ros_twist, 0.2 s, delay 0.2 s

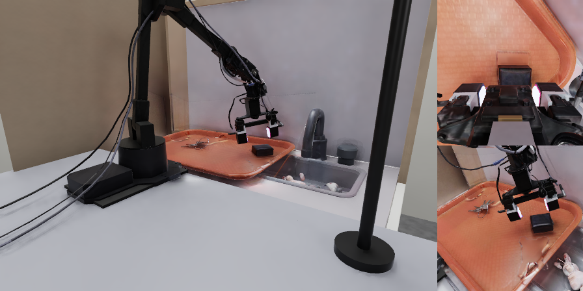R 285 -124 59, 11 -12 -99, 72 -67 16, 56. Camera -368 -502 257, 75 59 -29, 62 -79 -1

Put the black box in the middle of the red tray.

twist: {linear: {x: 0.016, y: 0.003, z: -0.051}, angular: {x: 0.16, y: 0.23, z: -0.07}}
gripper: {position: 0.057}
